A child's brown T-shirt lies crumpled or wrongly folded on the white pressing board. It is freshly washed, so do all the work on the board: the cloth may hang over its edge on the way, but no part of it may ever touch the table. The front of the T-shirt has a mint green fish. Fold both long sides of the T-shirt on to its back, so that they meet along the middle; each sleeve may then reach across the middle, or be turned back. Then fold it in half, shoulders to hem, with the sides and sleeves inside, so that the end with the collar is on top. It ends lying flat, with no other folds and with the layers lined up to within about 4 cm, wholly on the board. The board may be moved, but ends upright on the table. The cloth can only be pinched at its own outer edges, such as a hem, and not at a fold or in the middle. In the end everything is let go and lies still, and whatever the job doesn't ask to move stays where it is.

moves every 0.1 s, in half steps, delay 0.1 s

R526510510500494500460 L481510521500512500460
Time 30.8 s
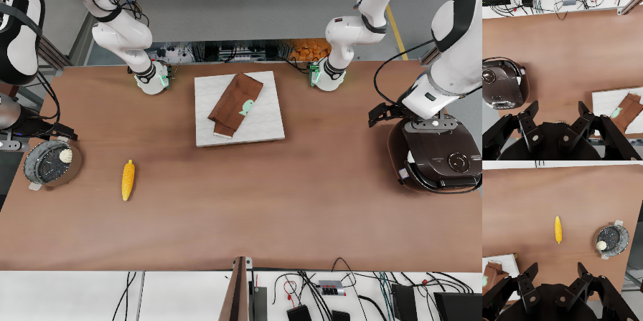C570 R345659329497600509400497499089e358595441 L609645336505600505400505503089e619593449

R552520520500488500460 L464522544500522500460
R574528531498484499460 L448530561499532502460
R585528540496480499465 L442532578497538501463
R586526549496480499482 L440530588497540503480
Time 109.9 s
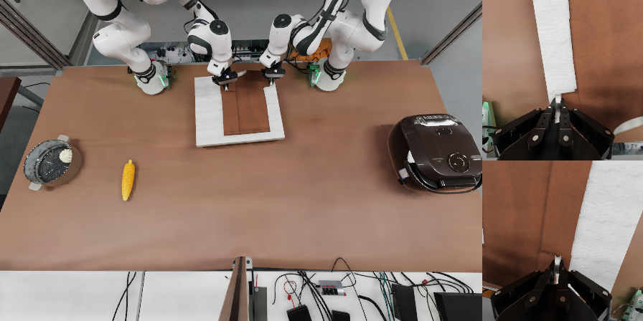C570 R472733442499600505405501469012e380594460 L536739455500600500400500501012e616592487

R503502503
R503502503
R504502501
hold
R504502501502500501524
R504502501502500501524
R504502501502500501524
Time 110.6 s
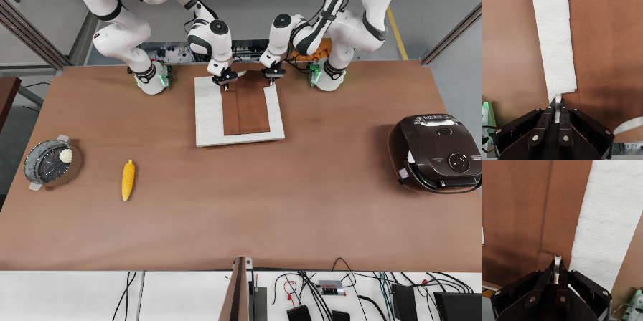C570 R472733442499600505405501469012e380594460 L536739455500600500400500501012e616592487

R504502501502500501513
hold
hold
hold
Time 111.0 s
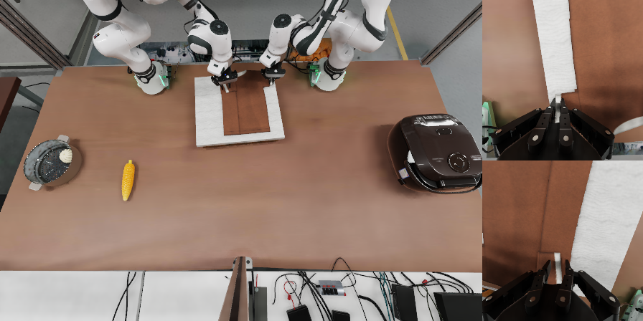C570 R472733443499600505405501469035e380594460 L536739455500600500400500501012e616592487

hold
hold
hold
hold
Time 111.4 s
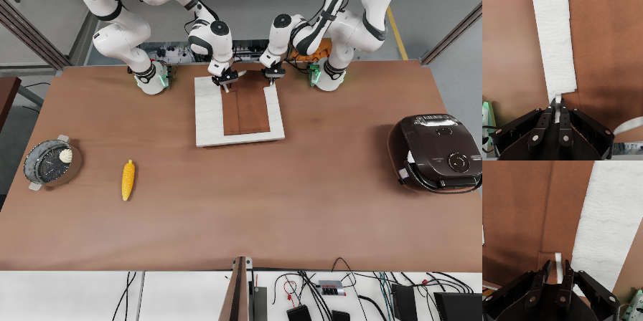C570 R473733443499600506405501469035e381594459 L536739455500600500400500501012e616592487

R482464508500494500500 L492462499506500500490
R466428517498488499500 L481424499511496500490
R442416529498480499500 L473400498513496499490
R423414539494472498500 L457380494512498502490
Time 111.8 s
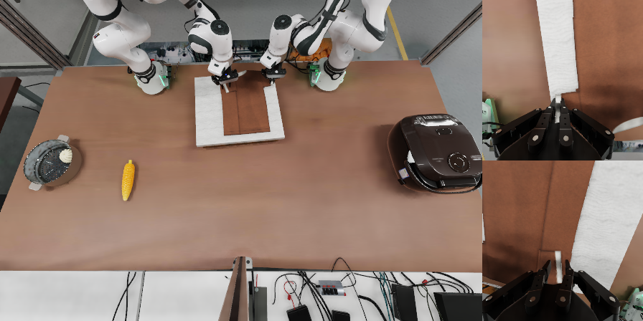C570 R472730444498600507406501466035e379594462 L536737455502600504400502498012e617592487

R406426547493468495500 L450374496509498505490
R419450537493476495500 L461400500504500506490
R413462535493476495500 L460410499502500505490
R409466535496474494500 L455416500503500503490
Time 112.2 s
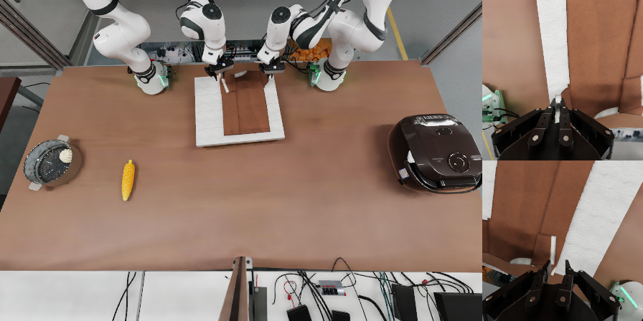C570 R464721449497600506411499454035e368593476 L532725454501600510400501496012e622592490

R404466542498468495500 L445410498504498501490
R418468535498474493500 L450418496
R416464538499472491500 L443414491502494501490
R414462544499466491500 L439410485500492500490
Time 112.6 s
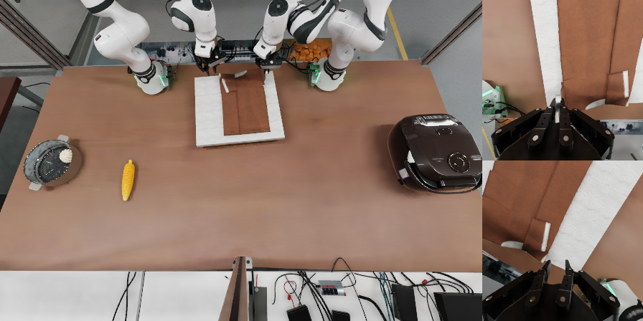C570 R453718454495600504419498442035e356594485 L526717455499599512400500496012e623592491

R416464545501466492500 L438412482499490497490
R432470542500462489500 L427414478499492497490
R449476538500460489500 L417422476498492495490
R464482533502464490500 L415434476498494495490
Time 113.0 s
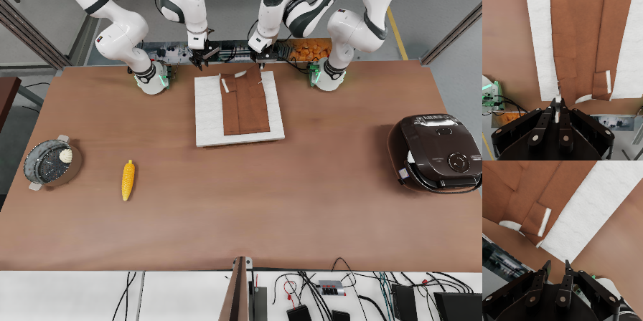C570 R444714460494600501430497429035e343597491 L518707455497599513400498492012e622592490

R478488530504462491500 L405446478500496494490
R489492528505460491500 L397452477500496494490
R494494526507462492500 L402458477502496494490
R497496525505462493500 L397470477502496494490
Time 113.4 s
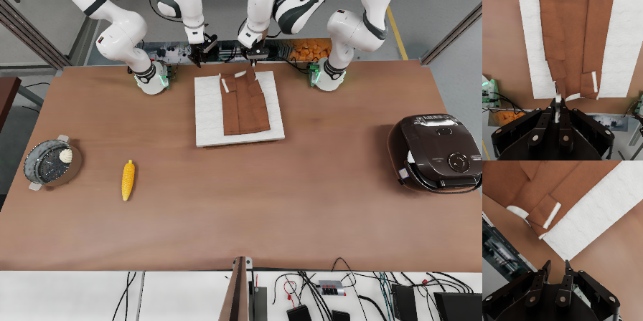C570 R441713463496600500445497417035e337599493 L507702453497599512401498490012e615591484

R499496523505458493500 L394482476
R502496522505460493500 L400488476
R505496521503460493500 L395504476
R507498520503458493500 L394518474
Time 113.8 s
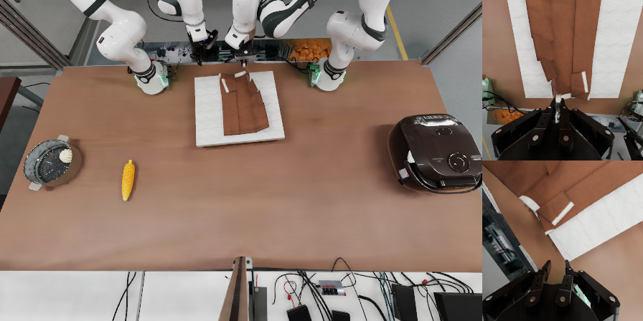C570 R442712466496600500461499408035e336599491 L496702452500599513401501490012e606592471

R508498518502460494500 L401520474
R510500519502456494500 L416538478
R511500521502454494500 L430552481
R512500520502460494500e494498487 L446542483
